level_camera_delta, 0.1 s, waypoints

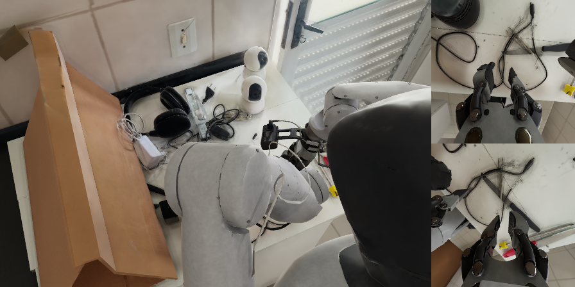R 194 887 508, -36 93 -9, 19 17 97, 17. L 113 899 421, -21 90 38, 86 -1 50, 27. Camera 956, 0 83 55, 100 0 0

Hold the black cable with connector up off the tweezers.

R500500501501500500501 L499535499499499500499
